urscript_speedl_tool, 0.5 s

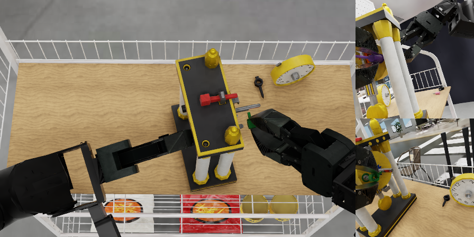R 127 856 312, -67 46 59, 13 85 -51, 15. L 39 861 296, 95 -4 30, -5 96 29, 12. Camera 1025, 0 94 35, 100 0 0

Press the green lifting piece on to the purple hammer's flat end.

speedl(in_tool([-0.003, -0.002, 0.000, 0.03, -0.02, -0.02]), a=5) # right
rq_move(233) # right
speedl(in_tool([0.000, 0.000, 0.000, 0.00, 0.00, 0.00]), a=5) # left
rq_move(255) # left
